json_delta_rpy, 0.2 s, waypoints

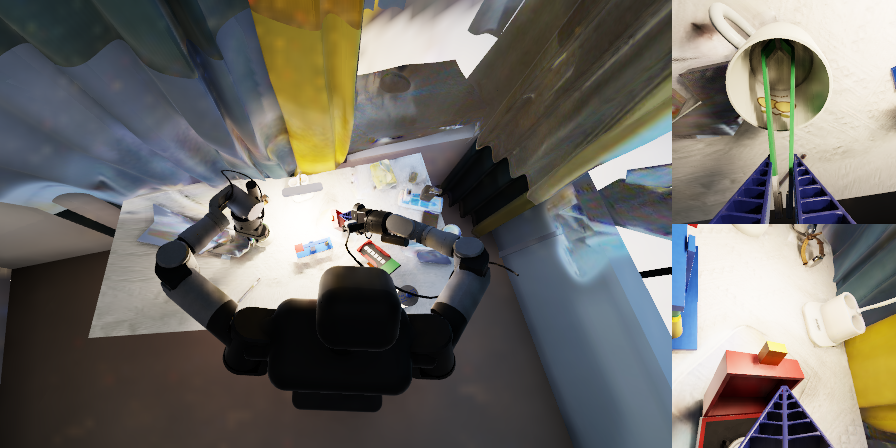R 456 -2 107, 27 77 -57, 80 15 58, 0. L 333 335 122, -16 4 -99, -20 -98 -1, 19. Camera 42 21 1297, 30 0 -95, 3 -100 1

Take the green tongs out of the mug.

{"right": {"position": {"x": 0.2, "y": -0.2, "z": 0.1}, "rotation": {"roll": 0.0, "pitch": 0.0, "yaw": -0.1}}, "left": {"grip": 0.00}}
